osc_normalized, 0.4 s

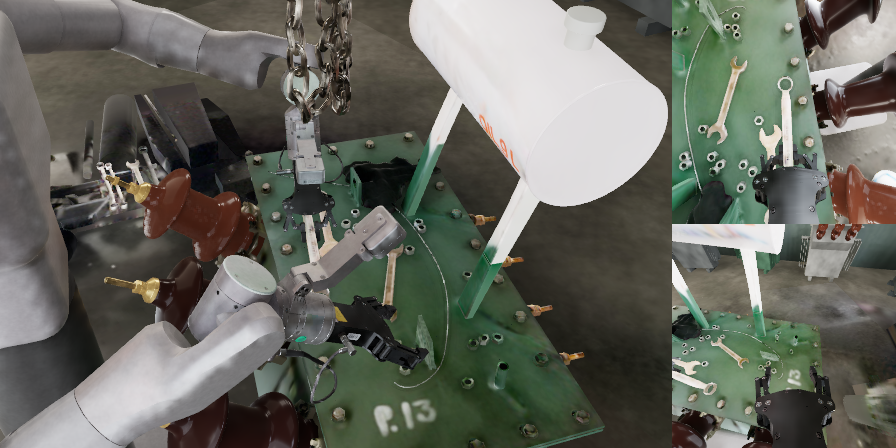R 459 -227 159, 80 10 -58, 14 -99 1, 70. L 447 130 25, -7 -41 -91, -99 17 0, 17. Camera 211 -718 812, 24 72 -66, 95 -32 0

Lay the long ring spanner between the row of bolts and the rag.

[0.000, 0.000, 0.000, 0.000, 0.000, 0.000, -1.00, 0.004, 0.002, 0.208, 0.000, 0.000, 0.000, 1.00]
